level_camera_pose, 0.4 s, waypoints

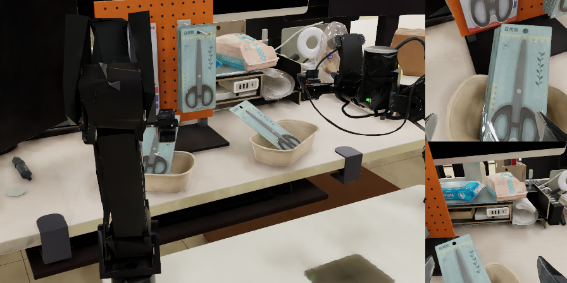R 222 331 1100, -46 3 89, 89 9 46, 88. L -153 395 942, -10 54 84, 99 1 11, 89. Camera 517, 0 40 92, 100 0 0
R555583525454503589589509546088 L462599486490554584599501511089

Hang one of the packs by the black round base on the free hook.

R567586525452512587588509547089 L466601492498563578600501502089
